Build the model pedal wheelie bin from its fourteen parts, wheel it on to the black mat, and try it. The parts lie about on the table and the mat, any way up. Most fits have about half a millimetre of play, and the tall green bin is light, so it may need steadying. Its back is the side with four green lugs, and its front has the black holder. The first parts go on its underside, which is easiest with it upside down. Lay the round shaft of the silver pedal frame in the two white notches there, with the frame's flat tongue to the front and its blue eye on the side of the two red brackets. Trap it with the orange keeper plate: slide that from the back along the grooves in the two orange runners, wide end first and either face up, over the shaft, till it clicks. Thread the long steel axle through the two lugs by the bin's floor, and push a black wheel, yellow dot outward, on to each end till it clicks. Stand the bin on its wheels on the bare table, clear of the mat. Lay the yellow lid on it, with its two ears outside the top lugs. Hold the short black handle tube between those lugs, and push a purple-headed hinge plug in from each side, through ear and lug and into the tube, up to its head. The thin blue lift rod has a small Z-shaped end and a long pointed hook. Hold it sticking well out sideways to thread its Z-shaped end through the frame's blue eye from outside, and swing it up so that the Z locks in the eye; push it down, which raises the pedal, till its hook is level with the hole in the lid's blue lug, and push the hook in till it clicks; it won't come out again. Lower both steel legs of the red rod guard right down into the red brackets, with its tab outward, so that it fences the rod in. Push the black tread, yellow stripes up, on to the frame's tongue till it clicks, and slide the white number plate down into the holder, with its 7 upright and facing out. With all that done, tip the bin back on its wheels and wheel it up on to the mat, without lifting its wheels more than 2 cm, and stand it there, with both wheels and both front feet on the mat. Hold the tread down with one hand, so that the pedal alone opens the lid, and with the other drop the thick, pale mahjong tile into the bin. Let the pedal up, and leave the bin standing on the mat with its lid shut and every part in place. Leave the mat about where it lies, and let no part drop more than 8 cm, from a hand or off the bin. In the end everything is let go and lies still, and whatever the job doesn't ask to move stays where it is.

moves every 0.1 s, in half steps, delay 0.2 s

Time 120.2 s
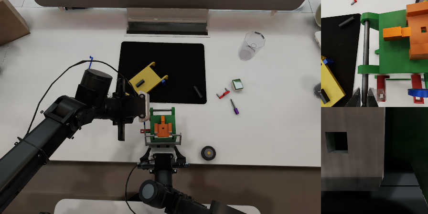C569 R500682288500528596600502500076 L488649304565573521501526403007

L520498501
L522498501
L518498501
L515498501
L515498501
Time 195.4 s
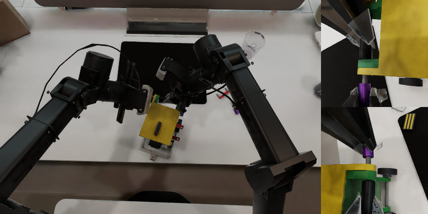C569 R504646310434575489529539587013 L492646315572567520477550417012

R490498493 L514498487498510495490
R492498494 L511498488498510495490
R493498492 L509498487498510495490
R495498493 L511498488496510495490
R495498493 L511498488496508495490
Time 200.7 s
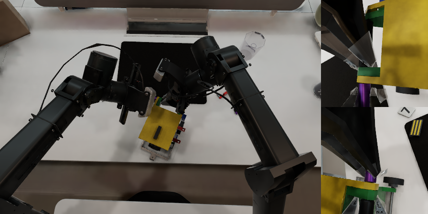C569 R501645309432572487526541588018 L495645312576564513472550418012

R504504500 L493504505
R516488500 L495502502
R530470503
R543458500502500501500
R548458496504500502500
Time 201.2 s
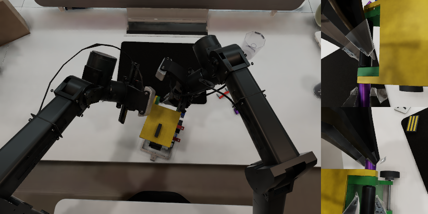C569 R505644310433573488528540587018 L494646313574565515473550418012

R563468493510504498500
R579474492519510499500
R599502505525528491511
R609532522525540484511
R608556531521550482507
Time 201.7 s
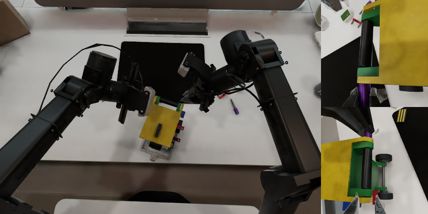C569 R522639309434575499537534587021 L494646313574565515473550418012

R605566533518554483500
R604570531519556485500
R603570528521556486500
R603572519520556488500
R602572516519556490500
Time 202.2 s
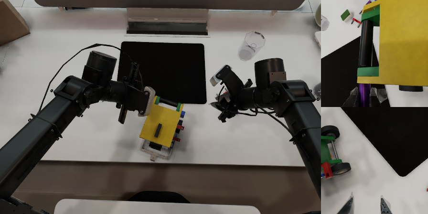C569 R547658312453583531573517566028 L494646313574565515473550418012

R597568509521550491500
R591566503521546491500
R574552501520536493500
R561542501518530496500
R544526503515520497500
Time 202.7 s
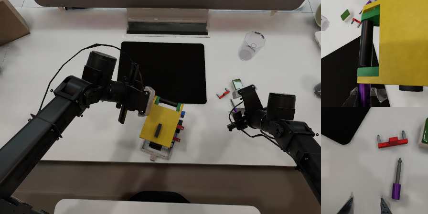C569 R568678311475582552593506536028 L494646313574565515473550418012

R533518502513514498500
R517504507511508497500
R508498506505504498500
R502492508
R501492507
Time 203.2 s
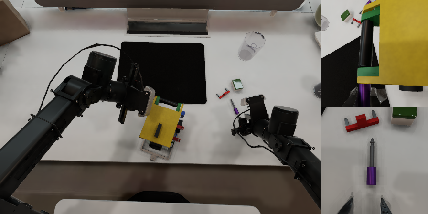C569 R574683310482579559597503526028 L494646313574565515473550418012

R502494505
R502494505
R502496505
R502496505
hold
hold
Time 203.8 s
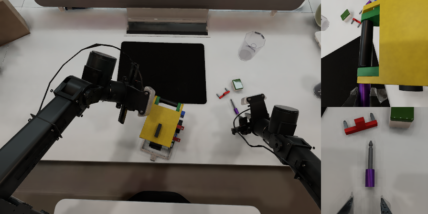C569 R574682311482578559597502526028 L494646313574565515473550418011

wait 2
R497512510
R495522518
R495522518
R498516517
R497514514
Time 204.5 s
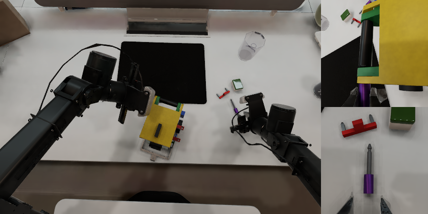C569 R574685313482578559597502526028 L494646313574565515473550418011

R496516512
R496514512
R498508508
R498508508
R496512507
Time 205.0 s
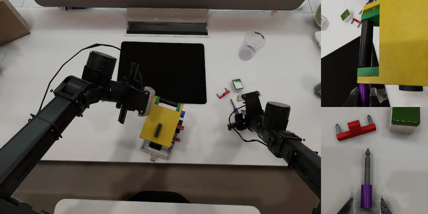C569 R573688316482578560597502526028 L494646313574565515473550418011

R496512507
R498508504500500500471
R501502503501500498471
R500502500500500500484
R499504497500500500489
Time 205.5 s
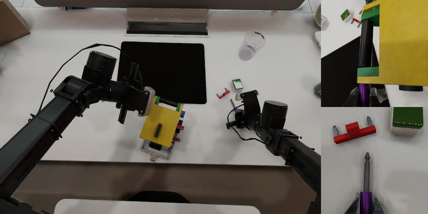C569 R573689317483578560597502526011 L494646313574565515473550418011

R498504499500500500489
R499504497500500500489
R499504497
hold
R499502497
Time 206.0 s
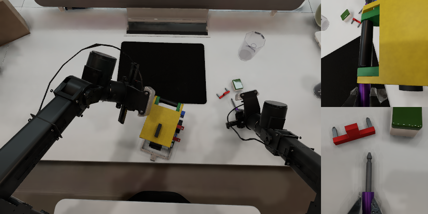C569 R573689318483578561597501526011 L494646313574565515473550418011

R499502497
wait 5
R497476496497498501490
R493452496497496501490
R481422497495482502490
R470406497493468501490
R445408480488452505490
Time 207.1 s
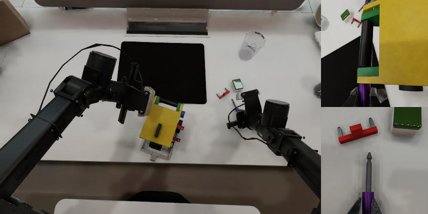C569 R572683317481579558596502528011 L494646313574565515473550418011

R428414466485444508490
R414422454483438511490
R411426450484438512490
R409432445487438516490
R406436443488438518490
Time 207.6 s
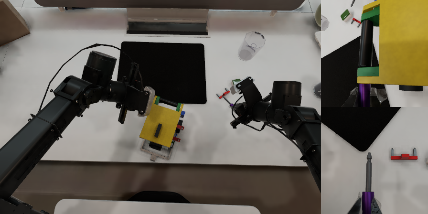C569 R557662310458583537577512563011 L494646313574565515473550418011

R408440446489442521490
R412442453490444522490
R426454469494456520490
R434464483497466519490
R448478499500480513490
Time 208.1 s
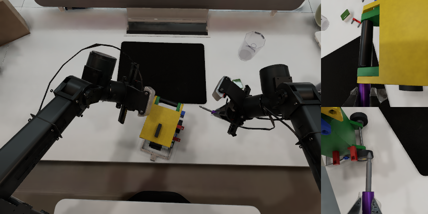C569 R538650300438578507542526587011 L494646313574565515473550418011

R456486506499490511490
R475488505501496507490
R486488504501498507490
R495488504
R495490502
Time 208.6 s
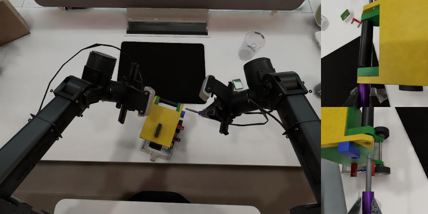C569 R531648300434575500533528590011 L494646313574565515473550418011

R496490500
R496490500
R497492501
R499496502
hold
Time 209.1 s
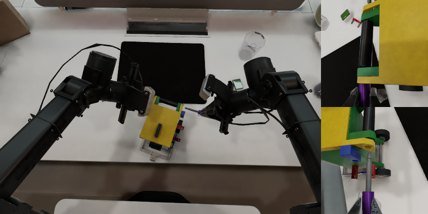C569 R530647300433574500532529590011 L494646313574565515473550418011

hold
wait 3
R486498504
R478498507
R473498508
R479498509502502501490
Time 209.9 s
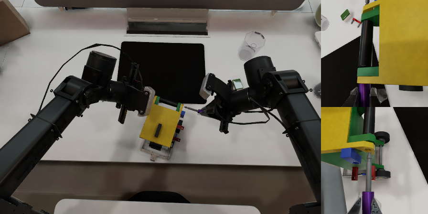C569 R528646300432573500532529590011 L494646313574565515473550418011

R486498509
R494500506
R498500504
R497500505
R494500506
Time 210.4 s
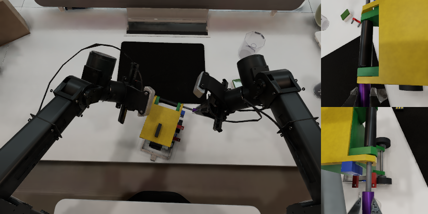C569 R526646301432573500532529590011 L494646313574566515473550418011

R493500505
R493500505
R493498505
R493498505
R491498504
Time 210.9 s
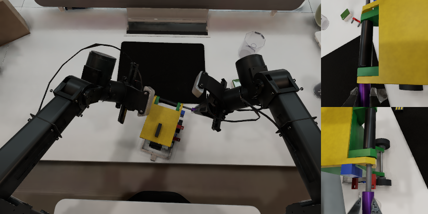C569 R525647302432573501532529590012 L494646313574566515473550418011

R490498506
R493498505
R496500503
hold
hold
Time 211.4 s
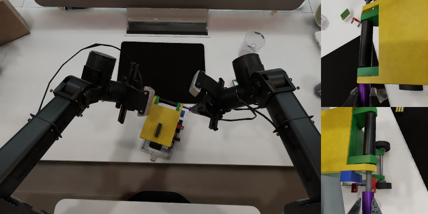C569 R523647302432573501532529590011 L494646313574566515473550418011

hold
hold
hold
hold
hold
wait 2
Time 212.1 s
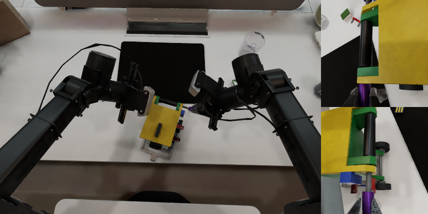C569 R523647302432573501532529590011 L494646314574566515473550418011

R490500506
R482500508499498497490
R476500510
R483500507
R488502505 L502500501
R487502507 L504500502
R487502507 L506500501
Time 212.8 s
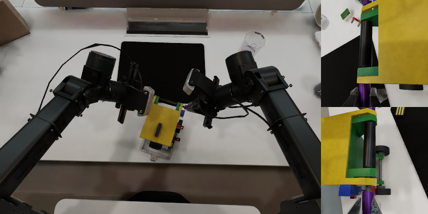C569 R520647304433574501532528590011 L494646314574566515473550418012

R488502505 L507500499
R492502502 L507500499
R492500502 L507500499
R492500502 L508500498
R492500502 L508500498
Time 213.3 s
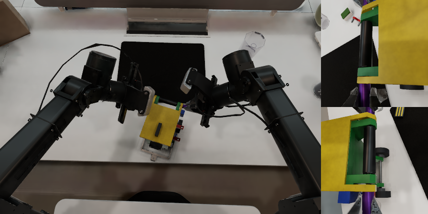C569 R518647304433574501533528590011 L494646314574566516473550418012

R496500500 L504500497
R497500496500496504490 L502500496
L502498496
R500500496 L501498498
hold
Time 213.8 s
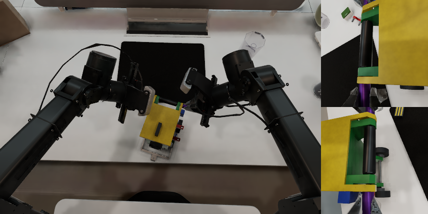C569 R518647304433574501532528590011 L494646314573566516473550418012

hold
hold
hold
hold
hold
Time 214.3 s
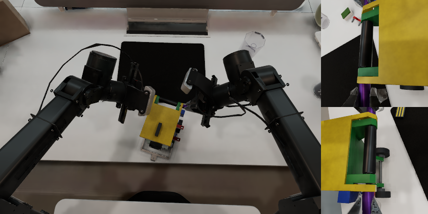C569 R519647304432574500531528591011 L494646314573566516473550418012

hold
R498500499500500500514 L499500497500502500514
R498500499500500500506 L500500500500502500506
hold
L493508505
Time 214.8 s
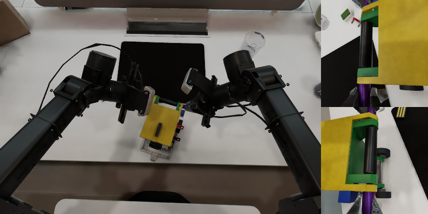C569 R518647304432573499530529591019 L495645313575564514472550418020

L493508505500496504500
L494506503
L495506502
R518484501 L480490499
R534468500 L464472495
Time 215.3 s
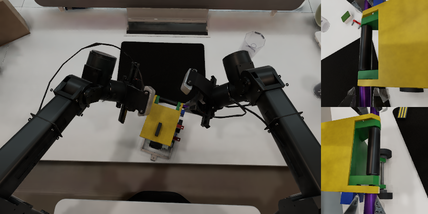C569 R518647304432573499530529591018 L494646313574565515472550418017

R544458499 L453456500499494502500
R544456494 L450450505496488500500
R536464492 L445460530483472502500
R529472493 L439470554472456505500
R514488494 L432492568467446507504
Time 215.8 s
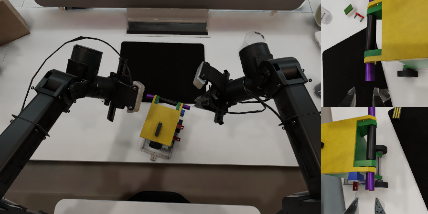C569 R527637304432574502532527591017 L485638315572567518478547414017

R505496496 L428512566464442508500
L428522566465440506500
L429526564466440504500
L427534561467438503500
L425540560470438502500
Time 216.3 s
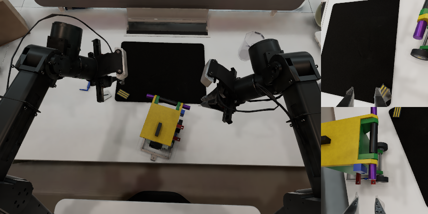C569 R529636304432574501532528591017 L470639332557577529516524404021

L423544559472436501500
L424548557473436499500
L423556554475436500500
L422560551476436498500
L421566546478434499500
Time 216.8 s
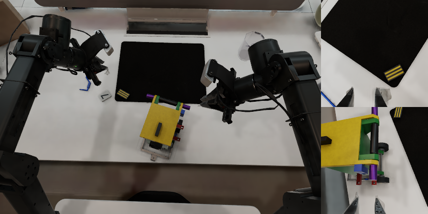C569 R529636303432573500531529591017 L453650346540585534559505419021

L420568543479434500500
L422570540484436500500
L425574535484436500500
L433568528488442501500
L442562519490450502500
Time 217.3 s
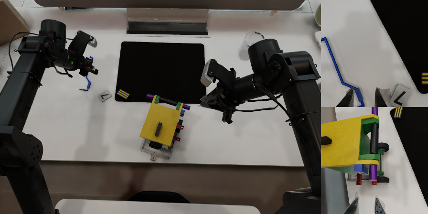C569 R529636303432573500531529591017 L436668355522592534590495457021

L458542514495462502500
L468532513495472502500
L482518508497484501500
L491506504500492500500
L494496503
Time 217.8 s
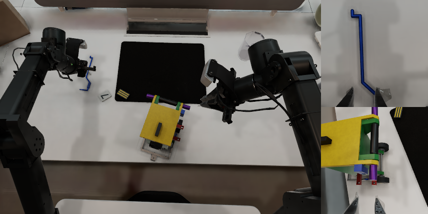C569 R529636303432573500531529591017 L427679358512594531598494482021

L495496504
L495494504
L496494503
L496496503
L496496503
L497496501
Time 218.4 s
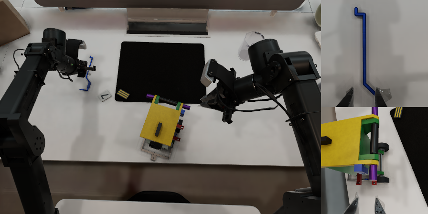C569 R529636303432573500531529591017 L427679358512594532598493483021

L500496500
hold
hold
hold
hold
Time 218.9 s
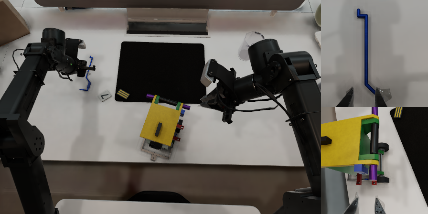C569 R529636303432573500531529591017 L427679359511594532598494483021

hold
L500516504
L502530508
L502532508
L502536505
L504534505
L503530506
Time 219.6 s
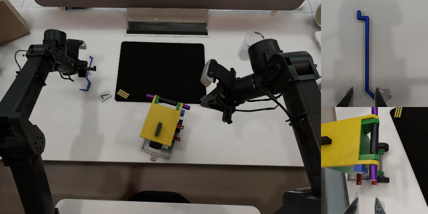C569 R529636303432573500531529591017 L427682360511594533598494484021

L503528504
L503522504
L504520505
L504524505
L503522506
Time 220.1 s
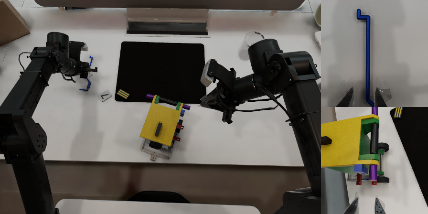C569 R529636303432573500531529591017 L427686361511594533599494484021

L502516505499500502479
L501512503499500502479
L502508501499500502491
L502508501
L502510501
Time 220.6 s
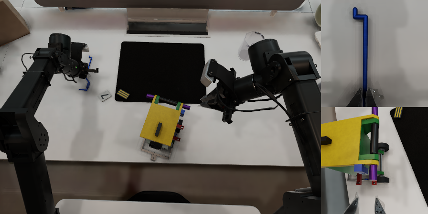C569 R529636303432573500531529591017 L427687362510594533599495484004

L503510499
L503508499
L503508499
L501506498
L501506498
L501506498
L501506498
L501506498
L501504498
L501504498
L501504498
L499504497
L499504497
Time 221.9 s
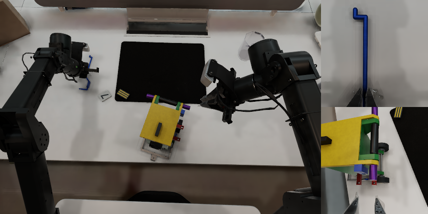C569 R529636303432573500531529591017 L427687362510594534599495484004

L501504498
L499504497
L499504497
L501504498
R497474505514498499506 L504478493
R492446511530496498506 L506450489496498498497
R477422506549490497500 L535436460488490496497
R465414497559486491500 L558424438485484494497
R450428487562482486500 L574420413482478495497
R444446481560482482500 L575420402482474495497
R435468474560482478500 L563426391482470499497
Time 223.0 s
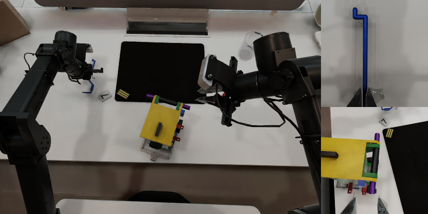C569 R522621303433572519522496597023 L437680351510597522599491492004

R429480471562482477500 L557430385481468501497
R421498462562484477500 L545432381484468505497
R417510460563486479500 L538434378483468507497
R416528453564490482500 L528440376484468509497
R416538448565492485500 L519444376485468510497
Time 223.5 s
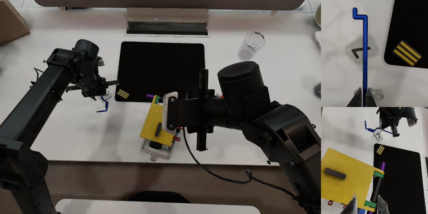C569 R504620291439570538499452588023 L452668324504600507599495513004

R424548443562496490500 L508452391490472510497
R429550442559498495500 L502456408493476510497
R439556445555502502500 L496466435495482509497
R441562446554502506500 L492472451498486508497
R436558475546504511500 L492478473502492505497
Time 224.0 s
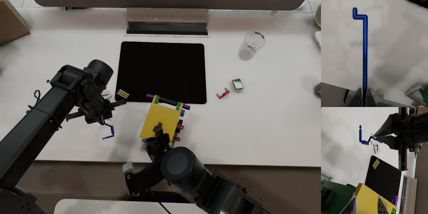C569 R486638274441557558483422560023 L456660301496600496595505530004

R428548502541508517500 L490480488504496502497
R435526533528508520500 L492484498
R443506547517506518500 L494486499
R458490553512504516500 L496484500
R470488547509504514500 L495484502
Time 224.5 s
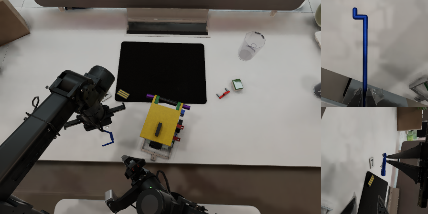C569 R471654273438539568487409540023 L455659297494600495594507533004

R480488537506504510500 L495488502
R483490532506504510500 L497492501
R489488521505504507500 L498496499
R496486512503504506500
R499484506503504506500
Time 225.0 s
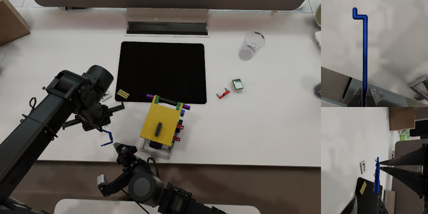C569 R466655281437535570491408538023 L454657297494600497594506533004

R502486505504504505500
R502486505504504505500
R503486506504504505500
R502490505
R503494504
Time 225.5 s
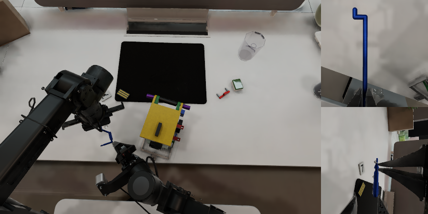C569 R465654281437533570492407537023 L454657297494600497594506533004

R503496504
hold
hold
hold
hold
